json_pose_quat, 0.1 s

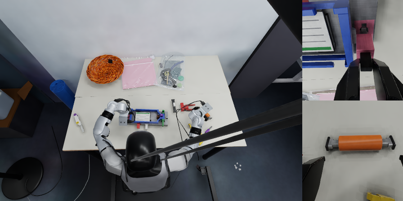R 329 -395 63, 38 -59 -71, -85 -53 -2, 81. L 343 120 100, 25 -2 -97, 11 99 1, 12. Camera -104 -33 1046, 49 -1 -87, -5 -100 -2
{"right": {"position": [0.329, -0.395, 0.063], "rotation": [0.178, 0.807, -0.451, 0.338], "gripper": 0.081}, "left": {"position": [0.343, 0.120, 0.100], "rotation": [0.128, 0.053, 0.990, -0.002], "gripper": 0.012}}

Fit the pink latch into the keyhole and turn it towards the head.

{"left": {"position": [0.342, 0.121, 0.097], "rotation": [0.131, 0.045, 0.990, -0.003], "gripper": 0.000}}
